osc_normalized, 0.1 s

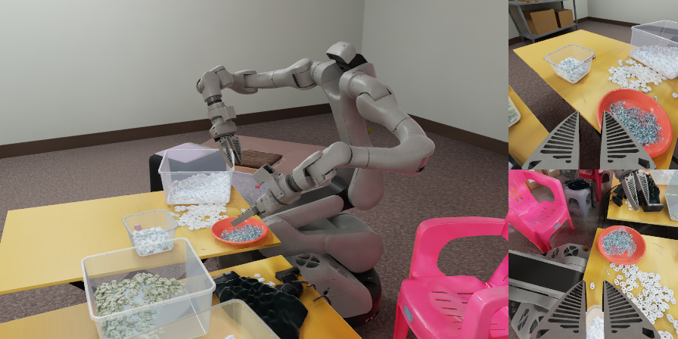R 413 -41 189, -14 54 -83, 97 22 -2, 29. L 518 309 125, 52 -56 -65, -73 -68 0, 38. Camera 974 1683 822, -33 -88 -34, -94 35 0

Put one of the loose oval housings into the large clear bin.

[-0.031, 0.042, -0.032, -0.044, -0.012, 0.010, 0.51, 0.002, 0.001, 0.002, 0.000, 0.000, 0.000, 0.33]
